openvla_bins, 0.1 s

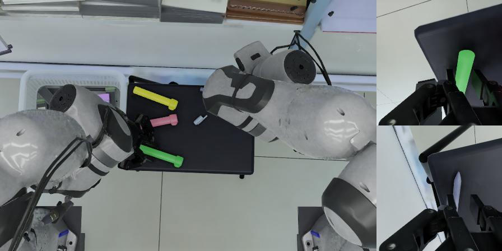R 111 -71 1403, -28 11 95, -27 94 -19, 27. L -90 62 1399, 44 33 84, 34 -92 18, 31. Camera 1145, -1 -19 -98

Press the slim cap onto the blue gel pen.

128 128 130 128 128 128 79 128 128 128 128 128 128 87
